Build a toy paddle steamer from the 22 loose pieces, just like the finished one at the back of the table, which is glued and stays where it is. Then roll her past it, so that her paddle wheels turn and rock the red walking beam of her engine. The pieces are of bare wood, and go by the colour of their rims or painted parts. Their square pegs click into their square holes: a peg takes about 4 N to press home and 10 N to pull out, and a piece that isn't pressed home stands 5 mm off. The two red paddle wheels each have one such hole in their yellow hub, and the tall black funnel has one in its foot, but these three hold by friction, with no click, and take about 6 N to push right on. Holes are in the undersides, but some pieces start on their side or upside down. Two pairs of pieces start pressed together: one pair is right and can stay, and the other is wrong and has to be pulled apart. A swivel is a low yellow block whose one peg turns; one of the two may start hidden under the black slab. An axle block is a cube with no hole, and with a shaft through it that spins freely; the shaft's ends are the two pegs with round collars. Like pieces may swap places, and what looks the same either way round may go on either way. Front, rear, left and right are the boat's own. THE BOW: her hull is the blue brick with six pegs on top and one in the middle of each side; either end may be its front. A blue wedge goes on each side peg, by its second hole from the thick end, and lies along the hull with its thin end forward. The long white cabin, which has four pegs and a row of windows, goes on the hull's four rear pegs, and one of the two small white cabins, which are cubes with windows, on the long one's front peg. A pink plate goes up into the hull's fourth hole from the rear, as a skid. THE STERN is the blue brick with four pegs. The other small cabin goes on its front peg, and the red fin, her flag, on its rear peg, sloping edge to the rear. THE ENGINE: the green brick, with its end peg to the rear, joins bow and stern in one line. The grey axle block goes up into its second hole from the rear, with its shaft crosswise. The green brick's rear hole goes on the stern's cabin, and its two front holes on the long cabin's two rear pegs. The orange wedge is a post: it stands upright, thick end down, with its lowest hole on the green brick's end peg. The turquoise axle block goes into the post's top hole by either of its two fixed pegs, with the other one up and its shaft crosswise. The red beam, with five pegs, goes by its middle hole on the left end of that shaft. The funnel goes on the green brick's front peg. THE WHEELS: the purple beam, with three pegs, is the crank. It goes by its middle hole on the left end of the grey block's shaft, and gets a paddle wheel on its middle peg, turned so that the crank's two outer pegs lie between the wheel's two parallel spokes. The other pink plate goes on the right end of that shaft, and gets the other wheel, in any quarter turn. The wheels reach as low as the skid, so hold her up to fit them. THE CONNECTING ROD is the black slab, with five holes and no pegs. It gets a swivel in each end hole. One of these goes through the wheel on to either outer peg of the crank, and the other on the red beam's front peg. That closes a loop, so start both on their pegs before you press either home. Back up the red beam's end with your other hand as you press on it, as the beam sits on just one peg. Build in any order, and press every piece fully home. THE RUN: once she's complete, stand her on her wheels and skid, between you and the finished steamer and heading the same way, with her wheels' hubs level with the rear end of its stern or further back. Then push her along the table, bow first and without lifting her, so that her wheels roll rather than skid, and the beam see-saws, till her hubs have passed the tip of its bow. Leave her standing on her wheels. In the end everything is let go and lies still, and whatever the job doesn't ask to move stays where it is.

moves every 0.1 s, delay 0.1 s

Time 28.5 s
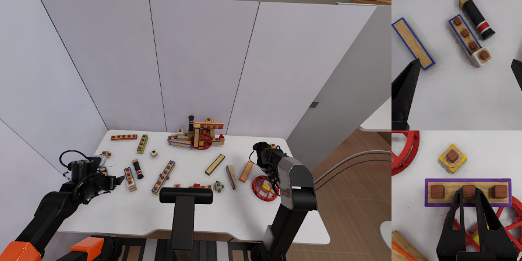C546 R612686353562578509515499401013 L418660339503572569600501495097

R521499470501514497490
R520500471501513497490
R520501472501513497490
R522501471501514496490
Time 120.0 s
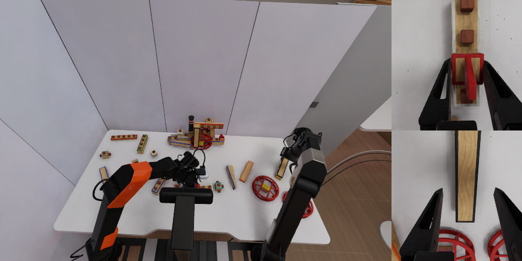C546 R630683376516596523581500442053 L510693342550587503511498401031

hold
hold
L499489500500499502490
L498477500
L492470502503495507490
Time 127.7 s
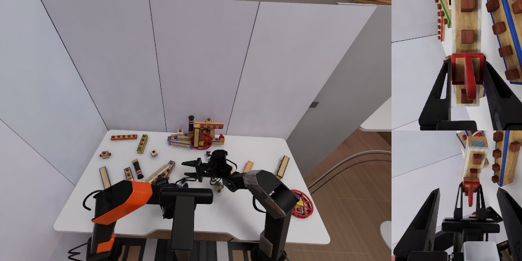C546 R489669354406528521521593471059 L464677346460539583516592465031

R470516496495491505500
R477514497496494503500
R482512498497496502500
R484509498498497501500
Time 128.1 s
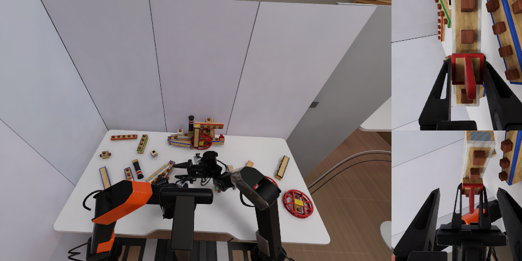C546 R479673352403522511518593468059 L464677346460539583516592465031

R486508499499497501500
R488506499
R490506499499498501500
R491504499
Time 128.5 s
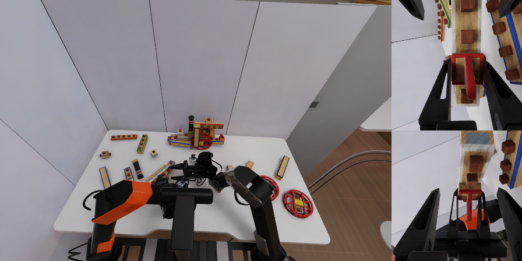C546 R474675352403521507518593467059 L464677346460539583516592465031

R492504499499498501500
R491504499
R493504499499498501500
R495503499
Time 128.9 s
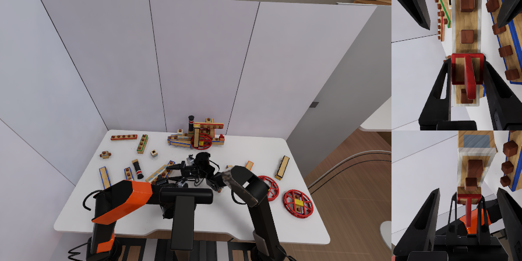C546 R472676352402520505517593466059 L464677346460539583516592465031

R498502500
hold
hold
hold
R490502499499500501500
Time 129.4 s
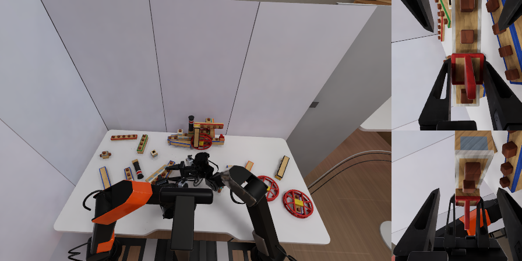C546 R471677352402520504517592466059 L464677346460539583516592465031

R482504498
R480506497499500501500
R488506499
R491506501
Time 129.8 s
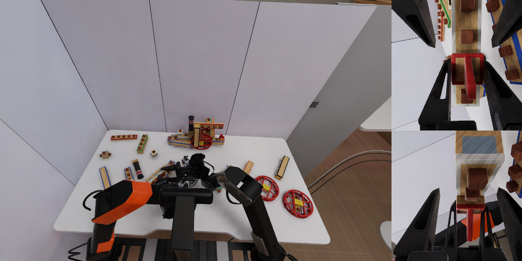C546 R465677351402518504516592465059 L464677346460539583516592465031

R491504502
R491503500
R492504500
R492505501
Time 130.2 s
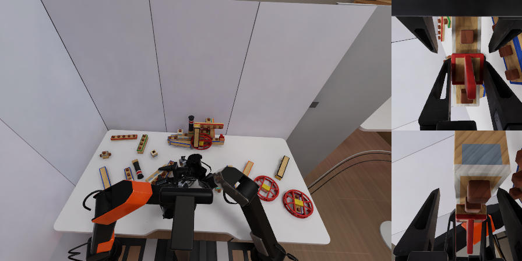C546 R462678351402517504515593465059 L464677346460539583516592465031

R494504501
R494504500
R494503501
R496503500499500499460
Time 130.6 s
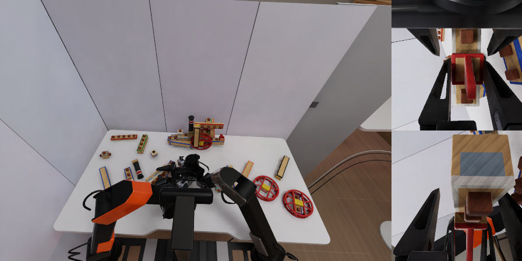C546 R459679351402517504515593465059 L464677346460539583516592465031

R499503500499500499460
R500502500499501499460
R500501501500501500470
R500501501500501500470
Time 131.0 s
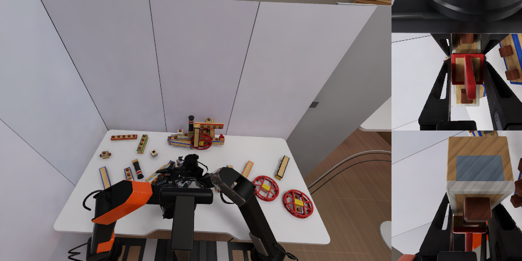C546 R459679351402518504516592464031 L464677346460539583516592465031

R500501501500501500470
hold
hold
hold
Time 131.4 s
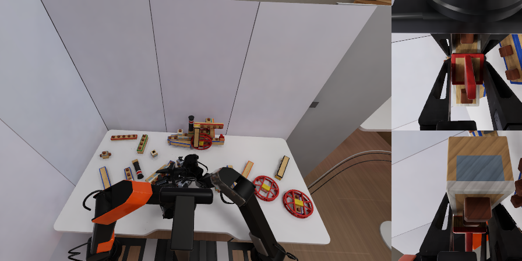C546 R459679351402518504515592464031 L464677346460539583516592465031

hold
R500503503500501499490 L504499500501500498490
R500505505500502498490 L507498499501501497490
R500506506499503498490 L509498499501502497490
R500508508499504498490 L511497498502503496490
R499510509500505498490 L514495498503503495490
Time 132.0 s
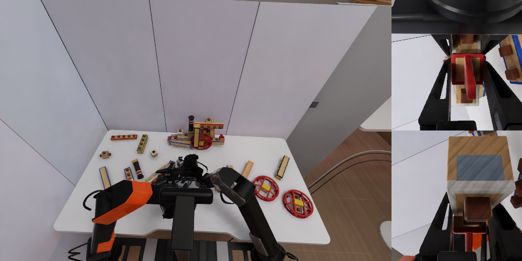C546 R459679351402518505516592464031 L464677346460539583517592465031

R499511510500505498490 L516495497503503495490
R500506501 L507497499
L502500500
R500496499
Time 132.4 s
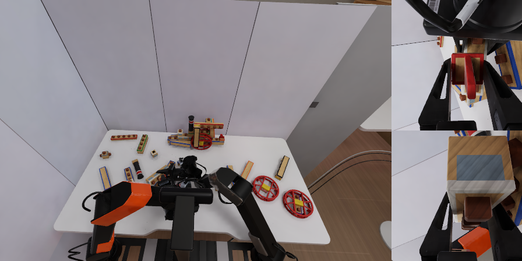C546 R458684354403522510517591463031 L469675346465539585521592467031

R500496499
R500496499
R500496499
R500496500
R500497500
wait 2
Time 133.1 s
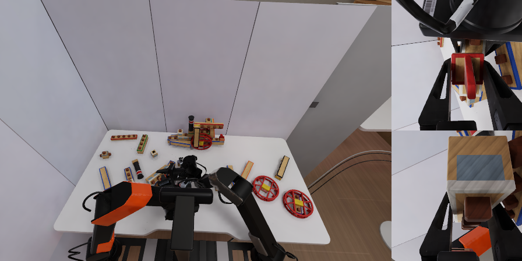C546 R458683354403521509516591463031 L469675346465539585521592467031

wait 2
R501499512 L501498498499497497490
R502497524501501499490 L503496496498494495490
R512494532505504497490 L499498499497491493490
R521493529508504496490 L492502503496490493490
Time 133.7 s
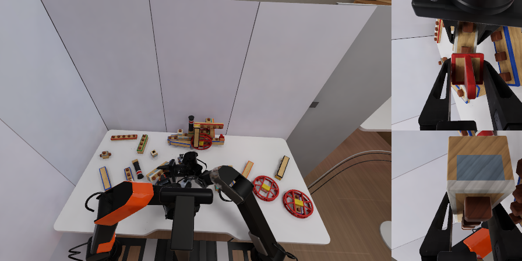C546 R459681359403521510516592464031 L468674345462541583528590467031

R523492524508504496490 L487503505496490493490
R526485522509505496490 L485502507497489492490
R528483520510505496490 L484501507497489492490
R531482520511506495490 L483501508498489492490
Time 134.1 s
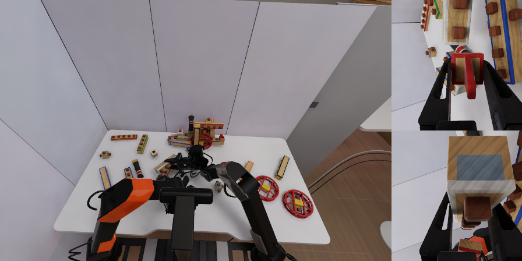C546 R468679369405526518521594473031 L465676346456549575540586467031

R522487514508504497490 L488500506499492494490
R523488511507504496490 L488500506499492493490
R528490512508504494490 L487501506498491491490
R533487514509505494490 L483500507499489491490
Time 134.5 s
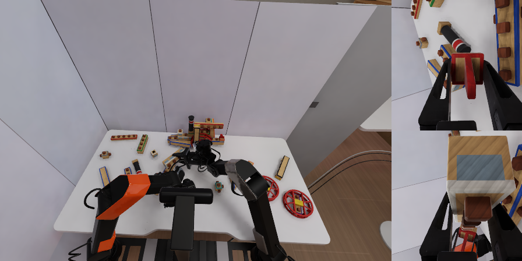C546 R480674375409530527527595484031 L459677348452556568551580469031

R525488512507504496490 L488499505500492493490
R524488509507503495490 L488500505499492493490
R529489508508503493490 L487501506499491491490
R535486510509505493490 L483500508500489490490
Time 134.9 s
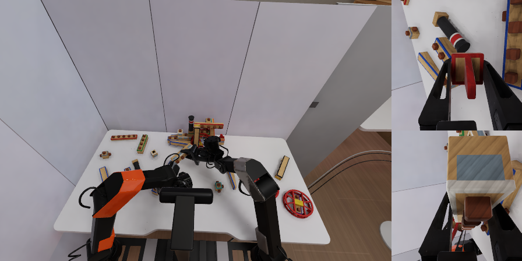C546 R489671379412534533533594492031 L456677349451561562560575473031

R526488509507505496490 L487499506500492493490
R525488505507503495490 L487500506500492493490
R530491503508503492490 L487502506500491491490
R538488505508504491490 L483501507501489490490
